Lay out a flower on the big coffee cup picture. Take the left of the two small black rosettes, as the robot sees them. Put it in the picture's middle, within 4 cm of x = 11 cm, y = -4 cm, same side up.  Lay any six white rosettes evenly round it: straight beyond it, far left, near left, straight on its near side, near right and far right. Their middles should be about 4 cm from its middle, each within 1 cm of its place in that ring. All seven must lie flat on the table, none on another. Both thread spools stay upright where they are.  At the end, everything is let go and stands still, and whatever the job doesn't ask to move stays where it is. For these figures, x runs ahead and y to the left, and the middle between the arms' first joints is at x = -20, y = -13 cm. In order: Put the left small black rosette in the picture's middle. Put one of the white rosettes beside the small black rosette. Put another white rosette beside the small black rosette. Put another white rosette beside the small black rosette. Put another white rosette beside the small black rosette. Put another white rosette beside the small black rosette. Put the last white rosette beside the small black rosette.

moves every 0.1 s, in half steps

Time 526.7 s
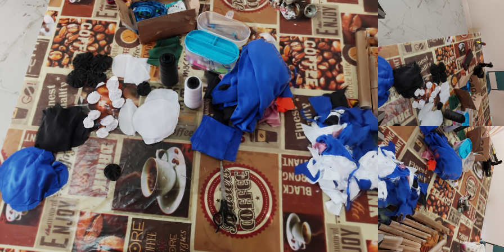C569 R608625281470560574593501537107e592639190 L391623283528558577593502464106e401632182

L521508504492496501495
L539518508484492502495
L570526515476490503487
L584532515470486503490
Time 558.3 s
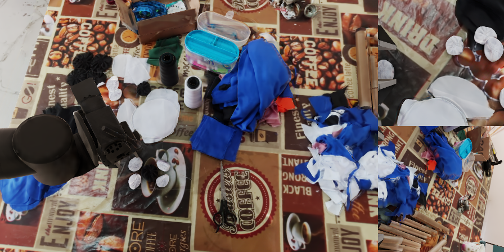C569 R608625281470560574593501537107e592639190 L462670300500600498588501547040e387591267

L401490591504530500500
L416502578504522502500
L441512553502512502500
L472510523500506500500
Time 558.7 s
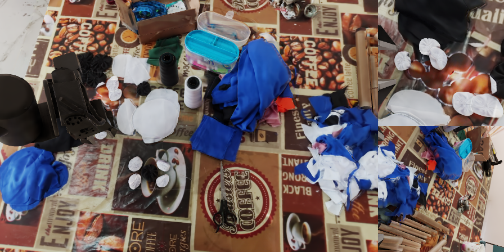C569 R608625281470560574593501537107e592639190 L447671313500600500594500533040e384588263

L489500509
hold
hold
hold
L496518502500500500495
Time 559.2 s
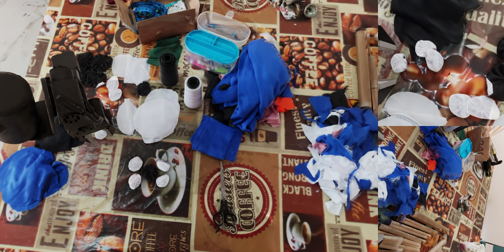C569 R608625281470560574593501537107e592639190 L447671313500600500594500533040e384588263

L494538503500500500495
L496536496
L500522496
L502508500500500500480
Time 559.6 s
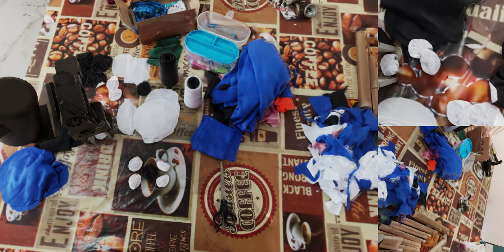C569 R608625281470560574593501537107e592639190 L446677314500600500594500533033e385590264

L500502500500500500480
L502500498500500500486
L502500498500500500487
L502476498500500500487
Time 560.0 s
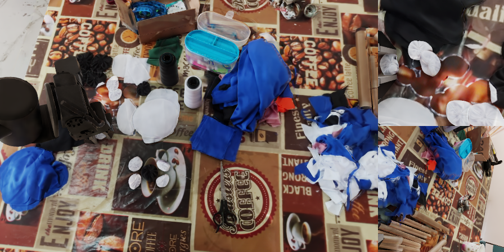C569 R608625281470560574593501537107e592639190 L446676313500600500594501533028e385589264

L500454498500500500488
L501462506
L503486506
hold
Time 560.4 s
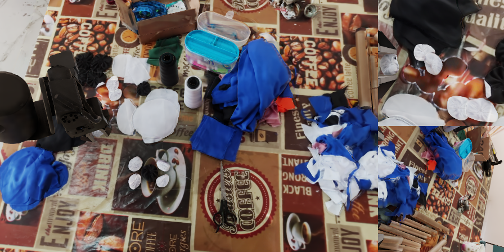C569 R608625281470560574593501537107e592639190 L446671314500600500594500534028e384588263

hold
L518492480500516500490
L536486460500530500490
L557488435500546500490
L572494418500558500490
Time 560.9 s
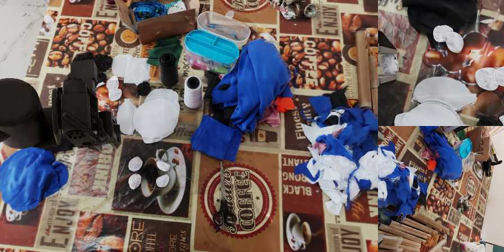C569 R608625281470560574593501537107e592639190 L452669306500600500599500514028e384587264

L577500411500564500490
L577504411500564500490
L573510416498558500490e543494546
L568514420498554500490e549494547
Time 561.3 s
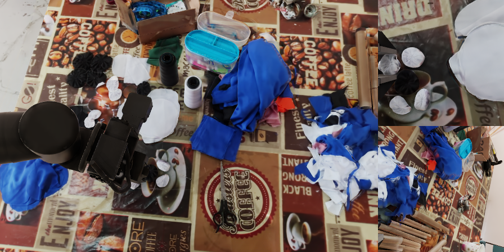C569 R608625281470560574593501537107e592639190 L470671286500600500594500465028e392588272

L548514440500542500490
L535516456500530500490
L518524476500516500490
L505530489
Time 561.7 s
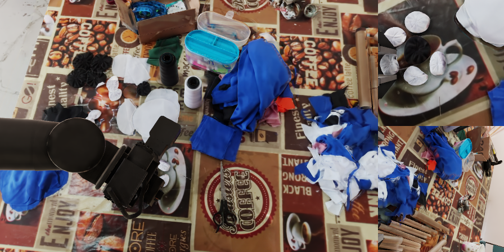C569 R608625281470560574593501537107e592639190 L476674279500600501586500449028e398589277

L498524496
L500514496
L502508498498500500514
L500506500498500500505e505494506
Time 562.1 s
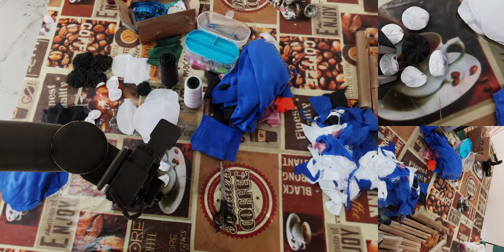C569 R608625281470560574593501537107e592639190 L476677279500600500586500449033e398590277

hold
hold
hold
hold
L500480500
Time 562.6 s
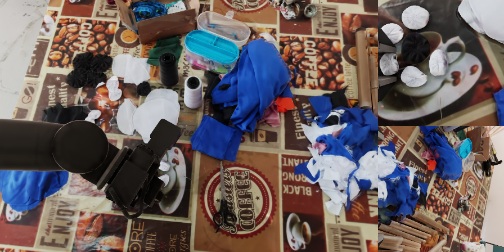C569 R608625281470560574593501537107e592639190 L475677279500600499586500449033e398589277

L500458500
L487460526
L471474549502504500500
L449482582502506500500
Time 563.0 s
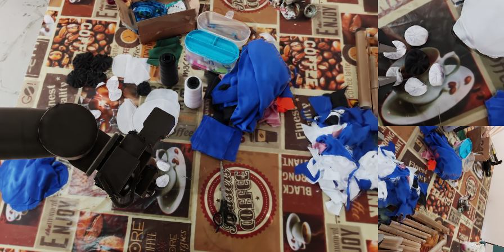C569 R608625281470560574593501537107e592639190 L472671282499600499585500447033e397585276

L437484601502508500500
L430486612504506500500
L431490608504508500500
L431494608502508500500
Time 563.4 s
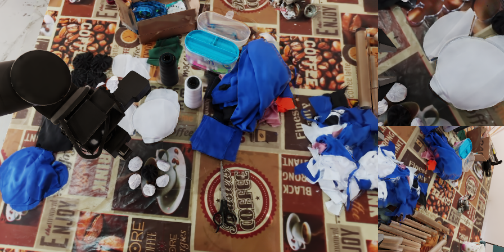C569 R608625281470560574593501537107e592639190 L456669305500600500580500440033e396580276

L433496608502508500500e520484514
L438500599502506500500e522486518
L440502591502506502500
L455506567
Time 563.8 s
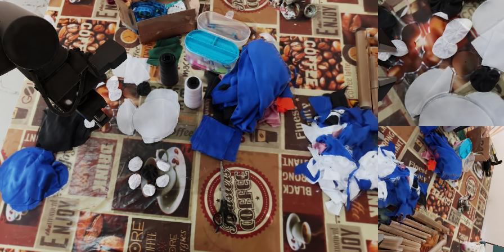C569 R608625281470560574593501537107e592639190 L443670325500600501577501436033e399578278

L471508547500502500500
L488506521
L499500506e506490503
Le504490502
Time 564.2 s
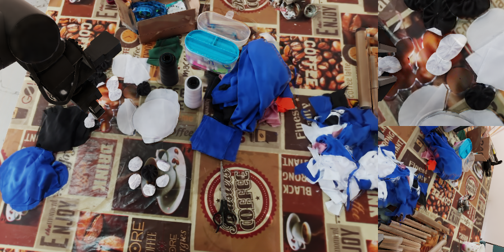C569 R608625281470560574593501537107e592639190 L441671329500600500576500435033e401579280

hold
hold
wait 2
L502518500
L504538498
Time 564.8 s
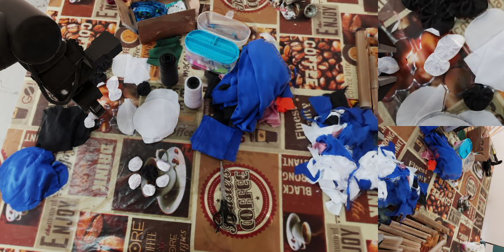C569 R608625281470560574593501537107e592639190 L441673329500600501576501435033e401579280

L499538494
L498524496
L498508500500500500478
L498504498500500500478
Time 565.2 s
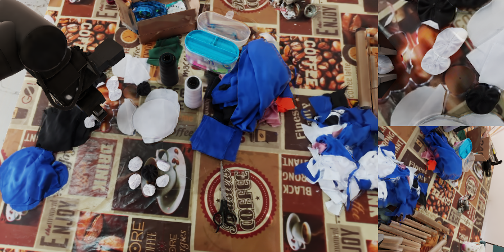C569 R608625281470560574593501537107e592639190 L442677329500600500576500435026e402580280

L496502500500500500486e502488502
L496500500500500500487e504486502
L494478499500500502487
L496454498500500502487
